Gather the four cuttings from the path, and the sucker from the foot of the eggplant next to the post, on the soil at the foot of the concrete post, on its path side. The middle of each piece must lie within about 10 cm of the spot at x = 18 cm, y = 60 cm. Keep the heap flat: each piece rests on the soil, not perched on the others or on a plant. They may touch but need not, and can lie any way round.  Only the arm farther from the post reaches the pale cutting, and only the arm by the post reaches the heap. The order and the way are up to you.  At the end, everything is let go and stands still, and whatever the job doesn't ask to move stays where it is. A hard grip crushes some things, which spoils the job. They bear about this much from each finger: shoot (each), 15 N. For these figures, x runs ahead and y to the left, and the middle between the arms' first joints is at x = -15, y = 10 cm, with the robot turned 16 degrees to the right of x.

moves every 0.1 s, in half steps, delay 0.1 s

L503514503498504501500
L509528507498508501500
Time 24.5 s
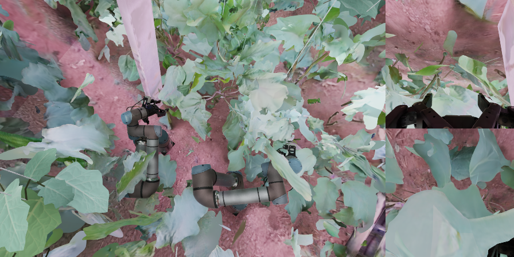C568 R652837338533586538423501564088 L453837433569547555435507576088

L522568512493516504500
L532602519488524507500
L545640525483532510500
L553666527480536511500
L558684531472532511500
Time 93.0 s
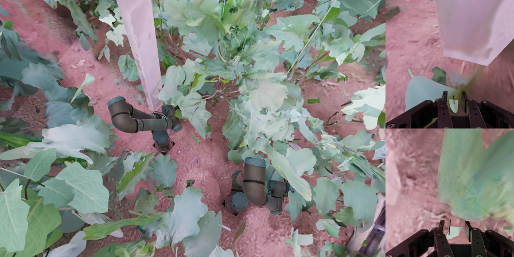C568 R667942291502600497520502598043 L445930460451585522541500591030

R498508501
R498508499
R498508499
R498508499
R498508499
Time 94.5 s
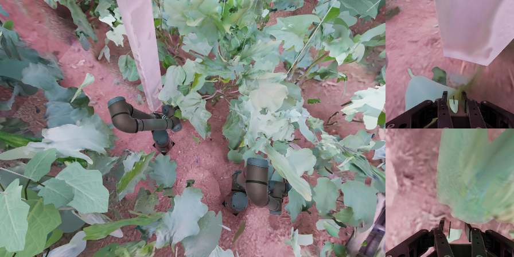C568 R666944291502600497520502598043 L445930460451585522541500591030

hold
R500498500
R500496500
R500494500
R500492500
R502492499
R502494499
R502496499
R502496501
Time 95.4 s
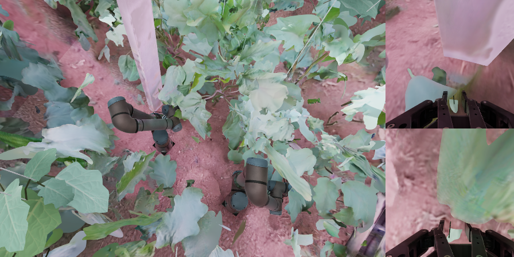C568 R666944291501600497521502598043 L445930460451585522541500591030

R502496501
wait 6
R498504499
R498506499
R498506499
R498508499
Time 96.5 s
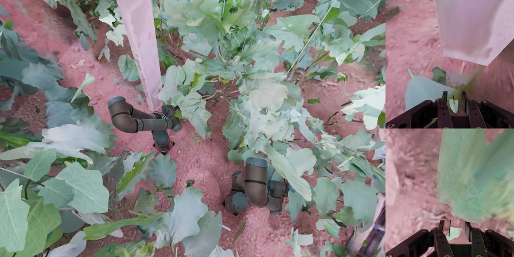C568 R667943291502600497521502598043 L445930460451585522541500591030

R496506499
R498506499
R498504499
R498504499
hold
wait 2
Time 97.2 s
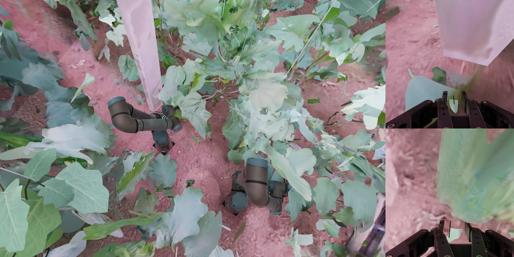C568 R666944291502600497521502598043 L445930460451585522541500591030

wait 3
R500498500500500500492
R500498500500500500492
R500498500500500500492
hold
R498496501
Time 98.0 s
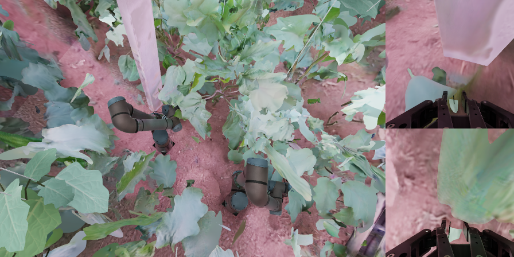C568 R666944291501600497521502598036 L445930460451585522541500591030

hold
hold
hold
hold
hold
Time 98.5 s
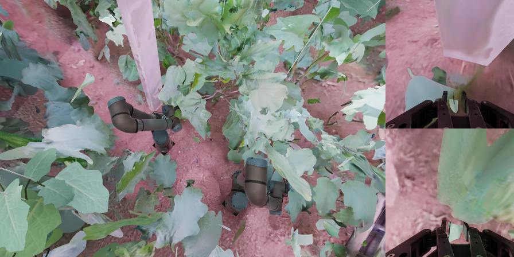C568 R666943291501600497521502598035 L445930460451585522541500591030

hold
R500498500
R500494500
R500484500
R502476499
R504468499
R504464499
R502468499
R502474499
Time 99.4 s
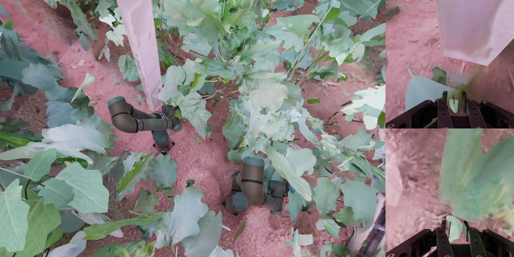C568 R666940291501600497521502598035 L445930460451585522541500591030

R502482499
R502488501
R502494501
R502496501
R504498501
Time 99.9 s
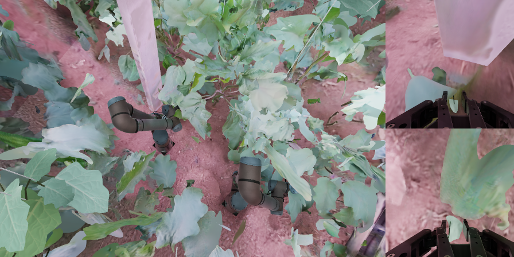C568 R666937291501600497521502598035 L445930460451585522541500591030

R504498501
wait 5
R501496498
R503490497498498499500
R519488493485494494500
R532486488472490490500
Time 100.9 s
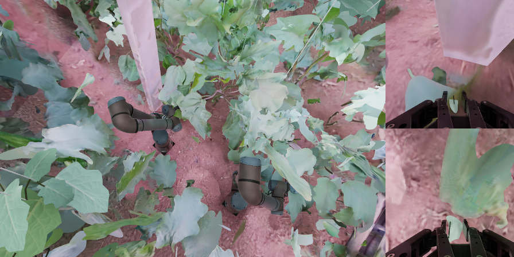C568 R666937291501600497520503598035 L445930460451585522541500591030

R538486498450480478500
R537486508432472469500
R501466534425460463500
R464446554422450458500
R414436570432438461500
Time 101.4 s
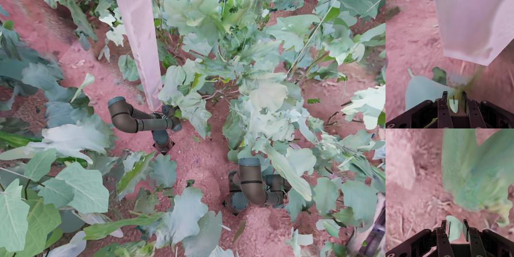C568 R670934291514595472510527596035 L445930460451585522541500591030

R379430577441430465500
R349444574450424472500
R329460569456420478500
R321480569462416487500
R317494568467414493500
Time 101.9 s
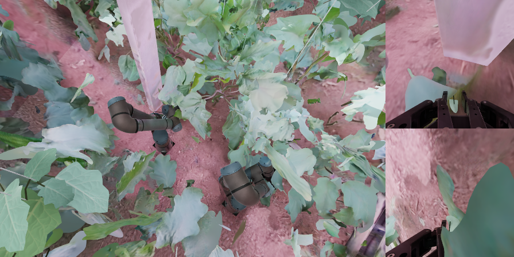C568 R650925304546577456481557580035 L445930460451585522541500591030

R318508574472414503500
R319518579478414511500
R318526582485416519500
R317530584491418525500
R313532583494420529500
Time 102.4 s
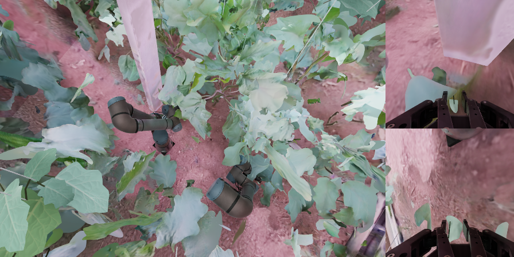C568 R626927316559575469451564559035 L445930460451585522541500591030

R310532580497424534500
R305528575498428537500
R303524568498430539500
R297520558497436541500
R296516549497438543500
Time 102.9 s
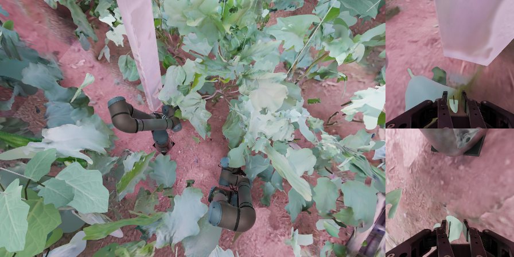C568 R597932328553584490422553532035 L445930460451585522541500591030

R292514538494444544500
R291510529494446544500
R289510519492450543500
R288508510492454543500
R288506502492456545500
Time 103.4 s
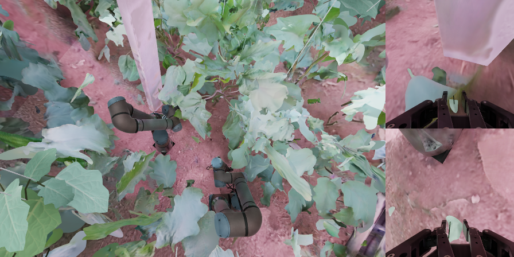C568 R566934335534594501406533505035 L445930460451585522541500591030

R288504495490458545500
R294504489490462543500
R299506484491464541500
R331514482492470535500
R359522484494476529500
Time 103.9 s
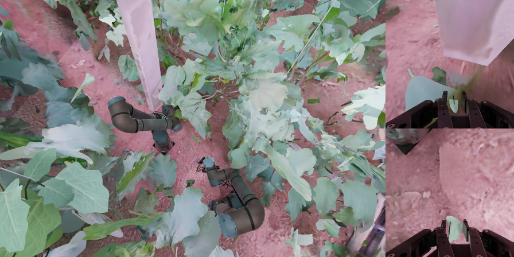C568 R535935334511599502402511483035 L445930460451585522541500591030

R404530488495484519500
R438534491497490512500
R466530495498494506500
R482524497
R492516498
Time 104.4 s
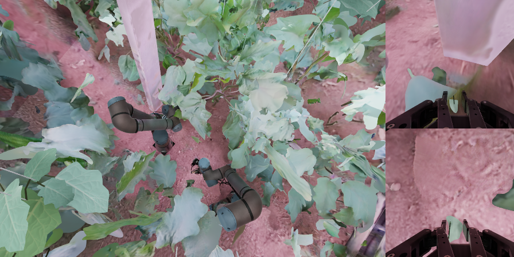C568 R521939333501600500403501475035 L445930460451585522541500591030

R497512497
R501506498
R501504498
hold
hold
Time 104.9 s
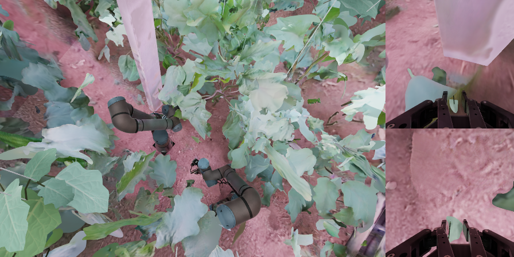C568 R520941333500600500403500474035 L445930460451585522541500591030

R501502498500500500507
R501500498500500500507
R501500498500500500507
R500500500500500500507
hold
hold
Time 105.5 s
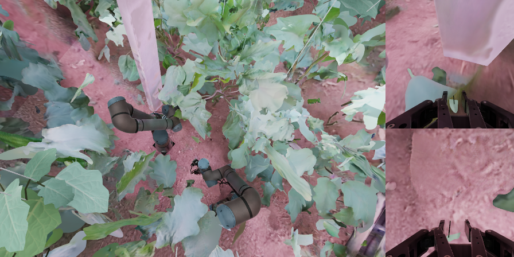C568 R520941332501600500403500474042 L445930460451585522541500591030

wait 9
R501492498
R501484498
R505470474500490494500
R509458453500480485500
R519454401500458471500
R527454358499440458500
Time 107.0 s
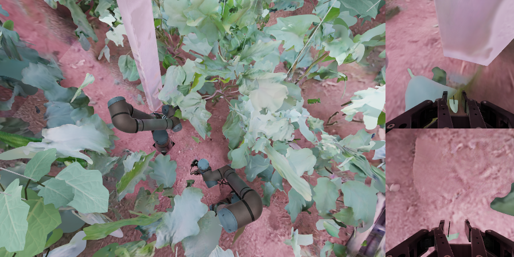C568 R520938330503600500404503471042 L445930460451585522541500591030

R535462315499420452500
R543470286498406448500
R545478268496400453500
R549486256495396459500
R552490253491394471500
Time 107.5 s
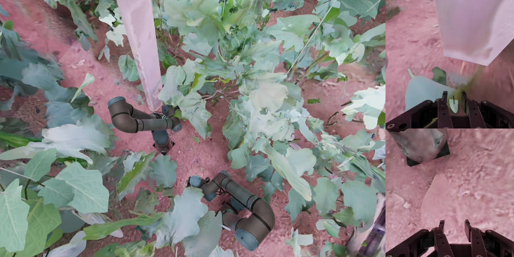C568 R524932302525597504427522435042 L445930460451585522541500591030

R552494251489396478500
R558494252486396490500
R562494252482398497500
R568490253478398504500
R574486253476398512500
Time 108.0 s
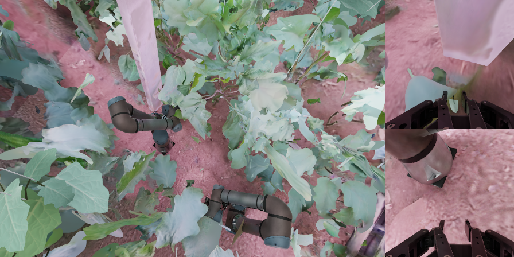C568 R530930265529595514474522406042 L445930460451585522541500591030

R582480255472398517500
R586474256468398524500
R588466271467402528500
R591462284465408530500
R581464325470424527500
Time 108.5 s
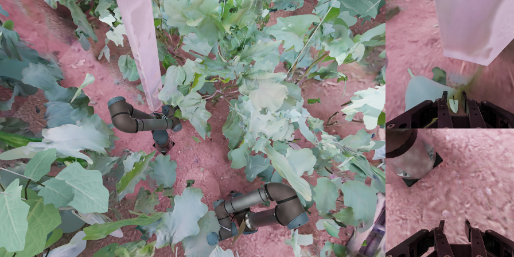C568 R541928229512599512524509403042 L445930460451585522541500591030

R569468361475440522500
R550478410484460514500
R531486446489476509500
R518492472495488505500
R508496486498494501500
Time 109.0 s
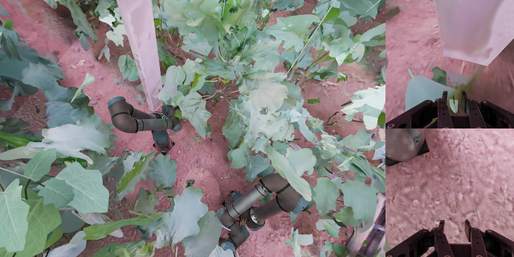C568 R550923209499600501551502414042 L445930460451585522541500591030

R504498493
hold
hold
hold
hold
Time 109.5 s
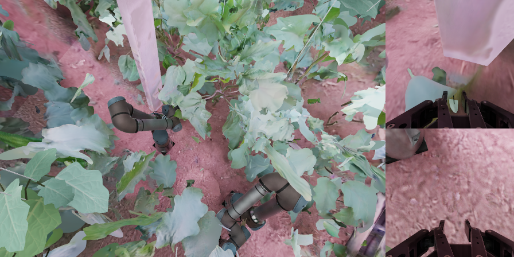C568 R551923208499600501553501415042 L445930460451585522541500591030

hold
L500494500
L501486498498502499500
L512476487488512499530
L526466474475522499530
L550470447453544497530
L570474426433564496530
L587484402417586492519
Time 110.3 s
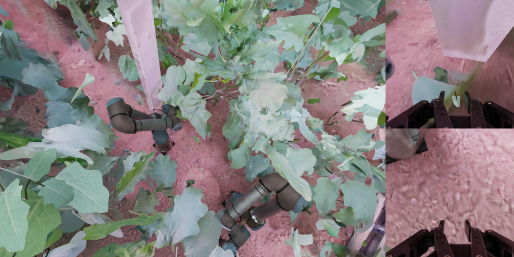C568 R551923208499600501553501415042 L448926456454587516551511585056

L600492386406600487500
L605498375401610483500
L607500368400616479500
L609504362399620476500
L608506356400620472500
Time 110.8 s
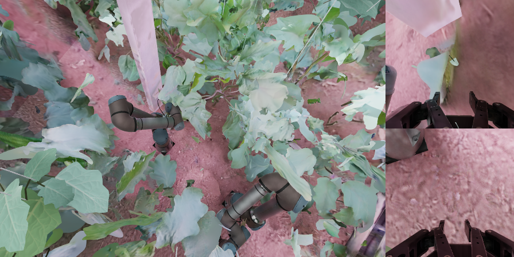C568 R551923208499600501553501415042 L461925440462592495584536540060

L607512347400620472500
L605516338400620472500
L600520326404614478500
L594524316407612483500
L582528307421604493500
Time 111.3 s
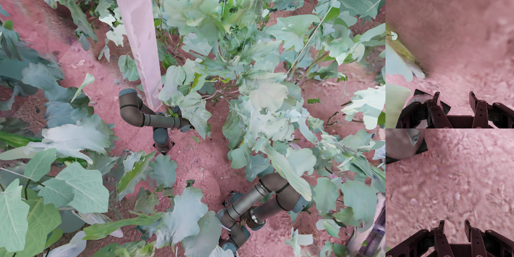C568 R551923208499600501553501415042 L477928417463588470590526464060

L572530300436598499500
L553530293456592500500
L538530288473588501500
L521528288488586490500
L511528287497586481500
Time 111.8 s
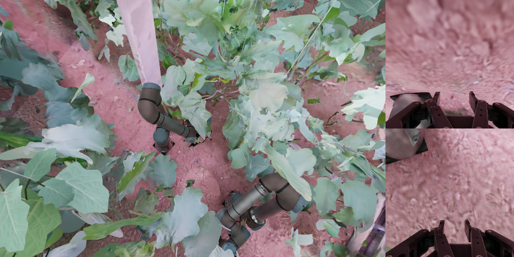C568 R551923208499600501553501415042 L488932388447578467559506420060

L517520297495594465500
L525514306490602452500
L547506328481614443500
L570496345474624437500
L588492369469632438500
